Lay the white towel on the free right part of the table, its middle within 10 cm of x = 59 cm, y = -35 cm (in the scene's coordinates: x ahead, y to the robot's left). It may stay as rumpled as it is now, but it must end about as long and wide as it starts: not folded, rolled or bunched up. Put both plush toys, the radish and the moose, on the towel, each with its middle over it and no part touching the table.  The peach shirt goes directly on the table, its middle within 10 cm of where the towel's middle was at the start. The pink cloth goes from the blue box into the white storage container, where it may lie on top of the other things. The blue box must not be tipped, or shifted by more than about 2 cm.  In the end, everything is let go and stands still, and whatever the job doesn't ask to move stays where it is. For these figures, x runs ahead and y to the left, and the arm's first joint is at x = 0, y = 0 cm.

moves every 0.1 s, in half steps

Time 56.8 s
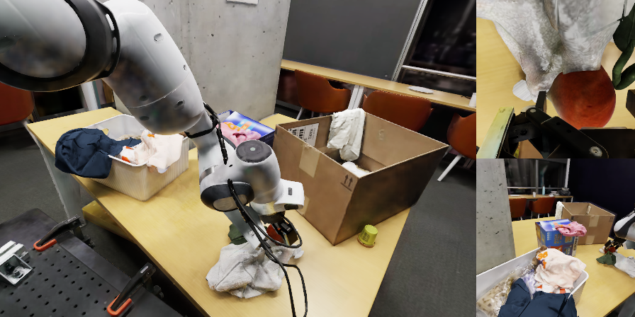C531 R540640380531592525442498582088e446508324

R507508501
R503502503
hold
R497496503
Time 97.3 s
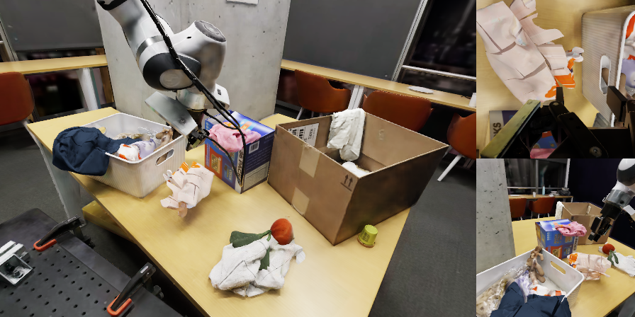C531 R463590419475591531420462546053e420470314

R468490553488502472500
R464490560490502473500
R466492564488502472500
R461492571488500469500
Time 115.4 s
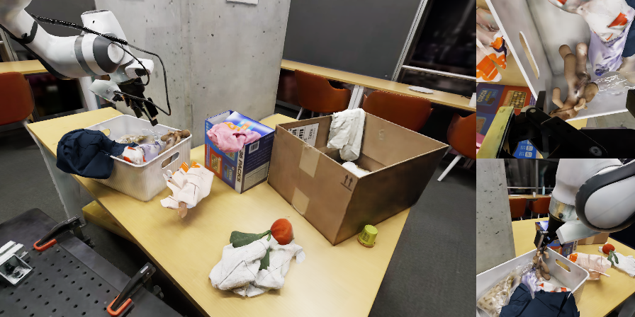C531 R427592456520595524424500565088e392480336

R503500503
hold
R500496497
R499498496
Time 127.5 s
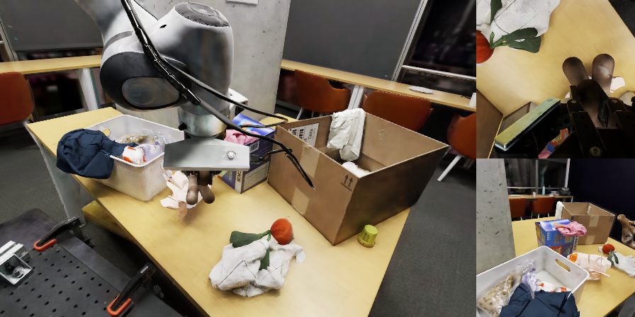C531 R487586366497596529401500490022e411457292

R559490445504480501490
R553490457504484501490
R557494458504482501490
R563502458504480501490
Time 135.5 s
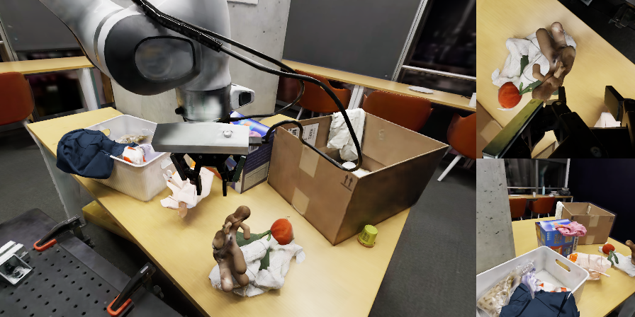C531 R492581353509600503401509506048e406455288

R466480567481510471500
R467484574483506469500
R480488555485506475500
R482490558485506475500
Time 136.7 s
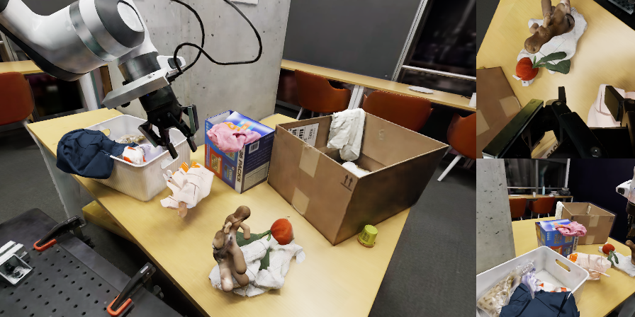C531 R473577381543588483410544502048e402457300

R505506583483506469500
R503506595480508464500
R507506579485506469500
R505510583495496465500
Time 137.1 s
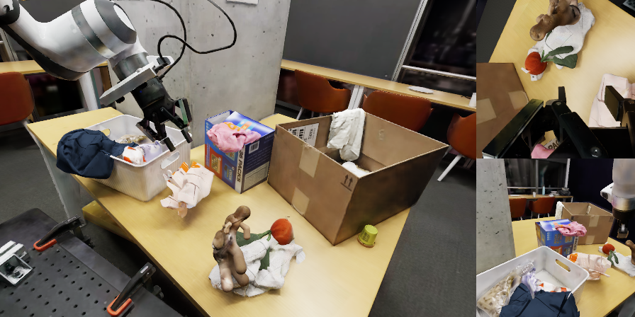C531 R470577391554581477416555499048e403461309

R508510583504486462500
R508508583509480456500
R501510588515474456500
R496512591518470456500
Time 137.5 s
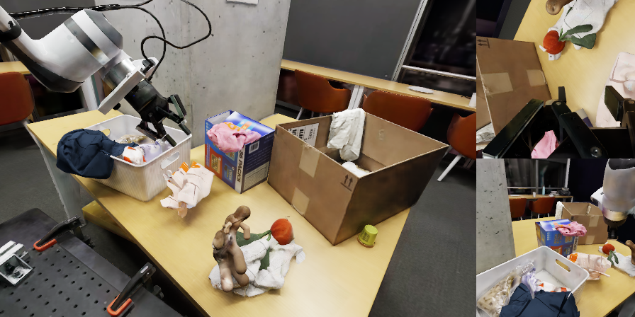C531 R468578402570570487429570492048e401463314

R494518589521468456500
R494520586522466457500
R494522586521466459500
R493524588521464459500
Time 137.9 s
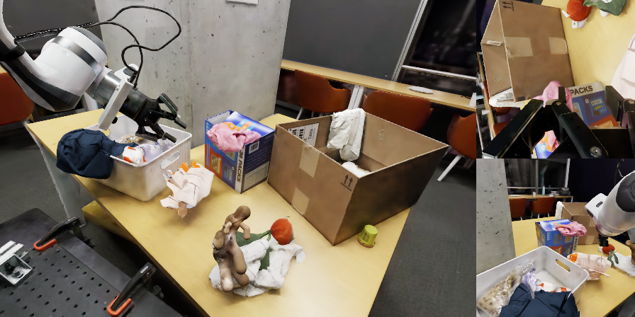C531 R465579413584555506446583487048e399466319

R493524588522464460500
R498520568518474470500
R499518561515478473500
R502510558515480473500
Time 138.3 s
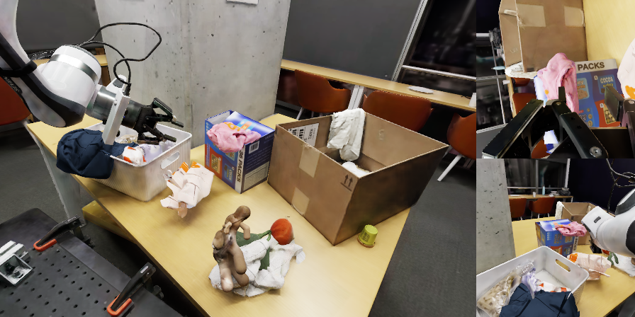C531 R462582421588543522459590486048e397469324

R504506559515480470500
R505506552514484474500
R505510549512486479500
R505508549512488481500
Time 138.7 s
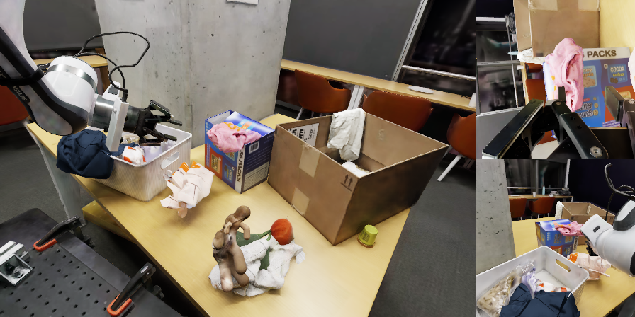C531 R461583425589534530469594487048e396472327

R506506548512488481500
R506506548512488481500
R505506547511488483500
R505508547511488483500
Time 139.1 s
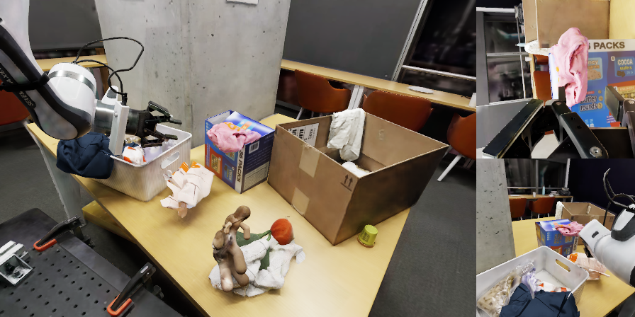C531 R461584428589528535475596488048e396473329

R505506544511490486500
R506506537511492489500
R508504532510494490500
R509502528508496491500
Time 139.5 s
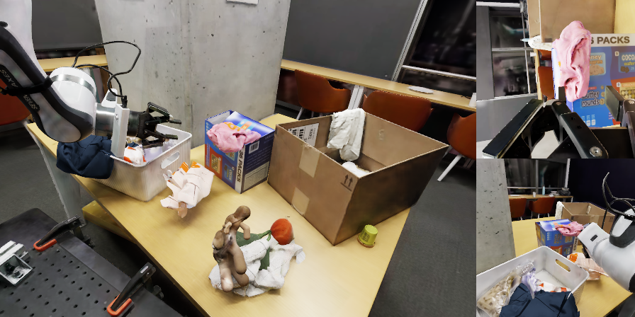C531 R460584430589525538478597489048e395475331

R509502528507496493500
R507502527507496493500
R506506523506496494500
R504506515
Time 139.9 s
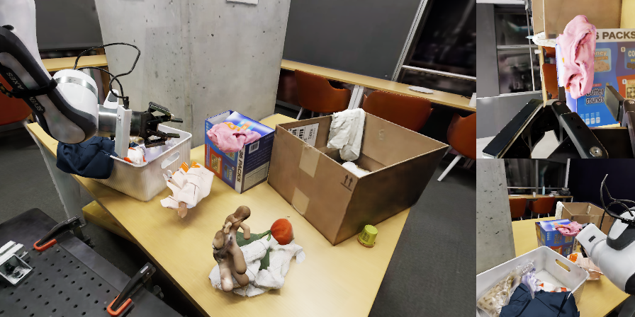C531 R461584433589522540480598491048e395476332

R503504508
hold
hold
R500496497
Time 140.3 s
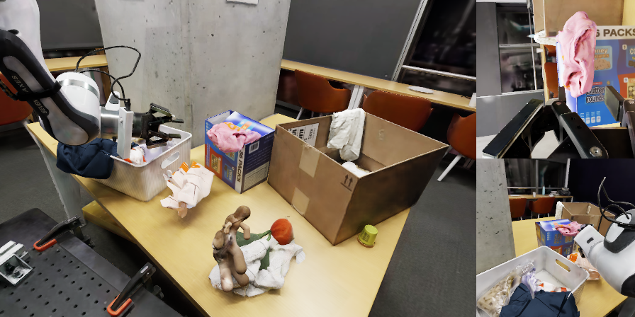C531 R462585434589521540481598492048e395478333

R499496496
R499498496
R499498496
R499498496
R499498496
R499498496
R499498496
R499498496
R499498496
R499498496
R499498496
R499498496
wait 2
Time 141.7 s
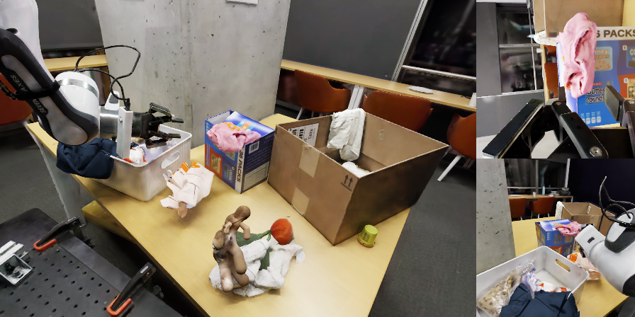C531 R462584433589521540481598492048e395477333

hold
hold
hold
R520510511500500500540
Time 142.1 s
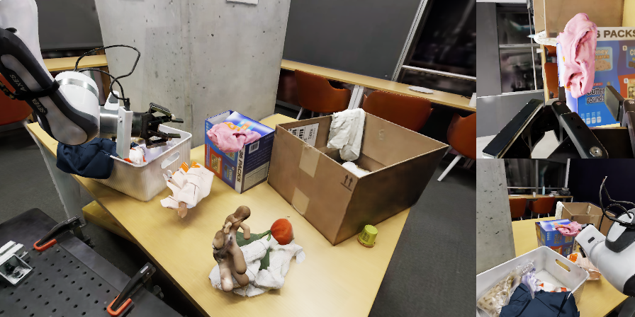C531 R462584433589521540481598492050e395477333

R541520521500500500540
R567530532500500500537
R588540544500500503528
R600552552500502503520
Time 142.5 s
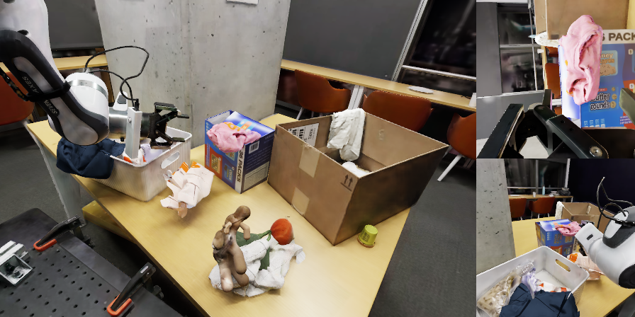C531 R469585435589520540482598491081e397479334

R577548547500502503511
R574546550
R567542551
R567538551
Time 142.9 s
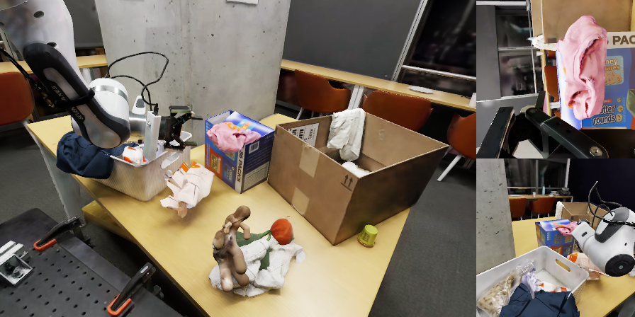C531 R478588439590521539481598493089e402485338

R566536547
R556534540
R549532536
R540530533
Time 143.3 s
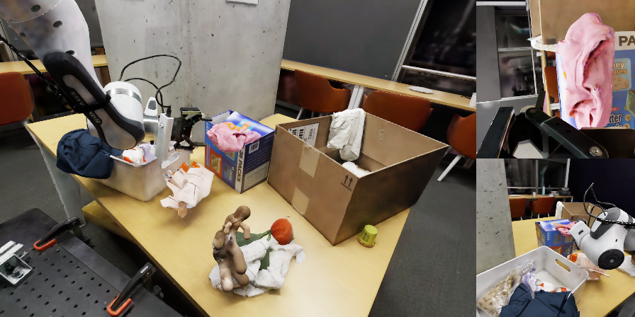C531 R485590442590521539481598493089e405489340

R536528532
R533526529
R533526526
R531526525
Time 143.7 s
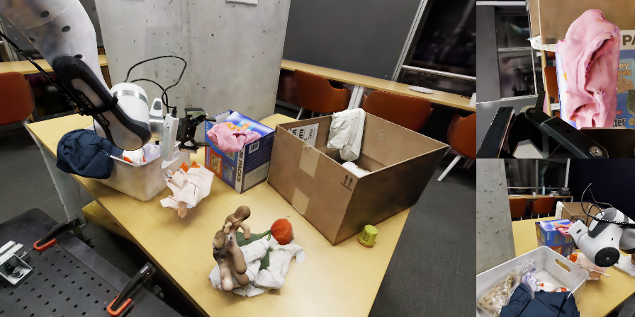C531 R488591444590521539481598493089e406491341

R533526524
R529526522
R523524519
R517522517
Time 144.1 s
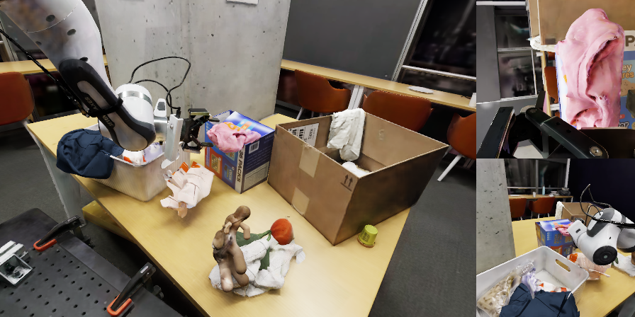C531 R491592445590521539481598493089e407493342

R514522517
R513520515
R513520515
R513518513
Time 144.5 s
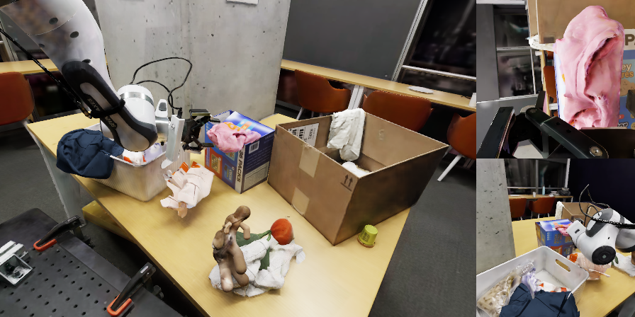C531 R491593446590521539481598492089e408494342

R509514508
R503508506
R499502504
R496498501
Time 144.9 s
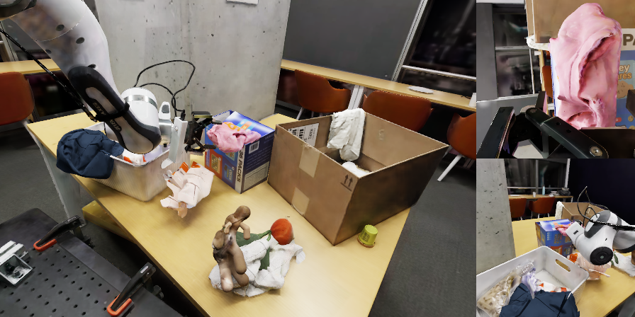C531 R493595447589521539481598491089e409496343

R496496499
R496496499
R497498497
R497498497
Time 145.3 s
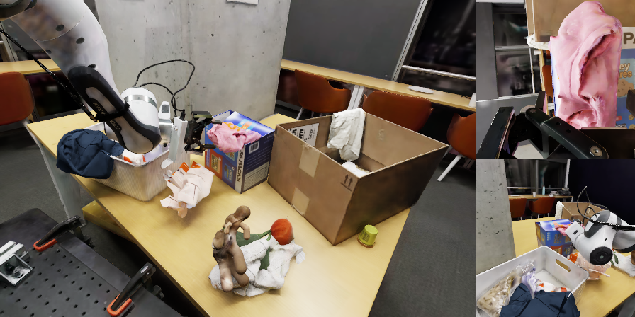C531 R492595448589521540481598491089e409496343

R499498496
R499496496
R499496496
R500496494
R500496494
R500496494
R499496496
R499498496
R499498496
R499498496
R499500496
hold
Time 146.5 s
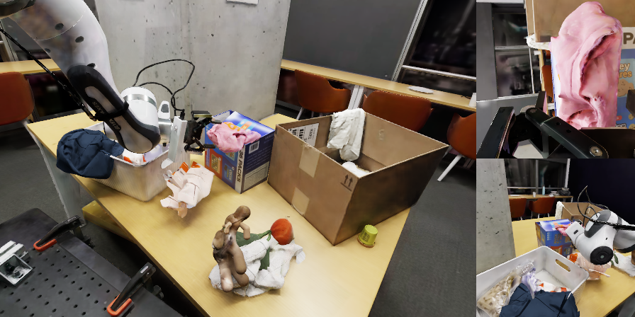C531 R492594447589521539480598491089e409496343

hold
hold
hold
hold
R500498500501500499460
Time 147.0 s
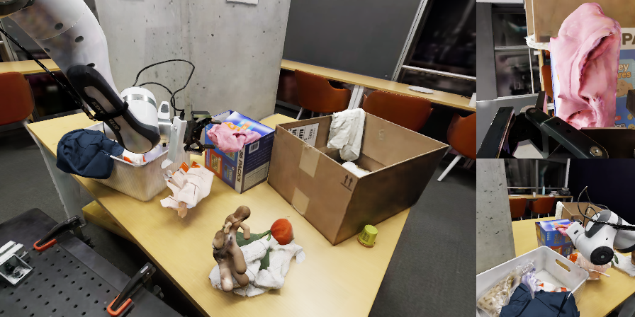C531 R492594447589522539480598491087e409495343

R500498500501500499460
R500498500501500499460
R500498500501500499460
R500500500501500499460
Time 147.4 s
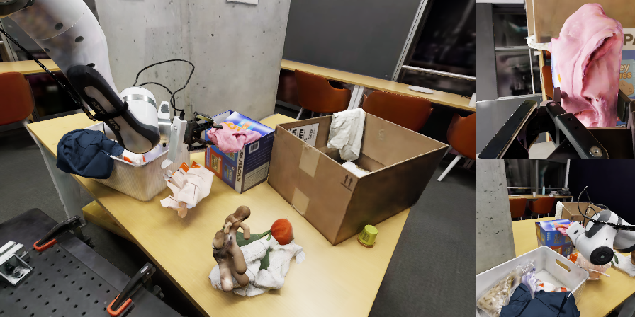C531 R492594447589521539481598491054e409495343

R500500500500500500460
R499500501500498500460
R499500501500498500460
R499500501500500500460
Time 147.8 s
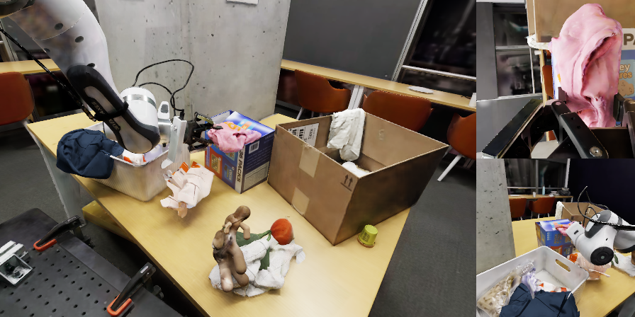C531 R492594447589521540481598491049e409495343

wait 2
R496476499
R491452497
R480410492
R469378486
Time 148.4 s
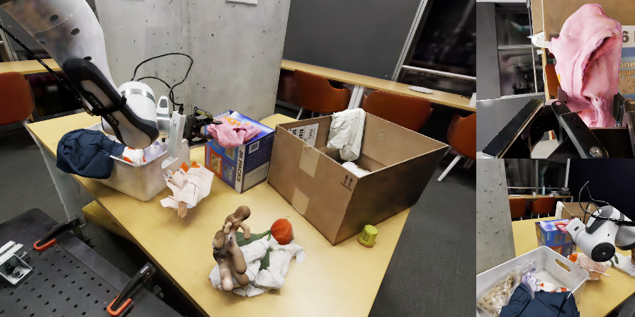C531 R491587448589520540482598493049e408491341

R445372485497502506490
R426380484497506511490
R419420488499512527490
R422456494498518540490
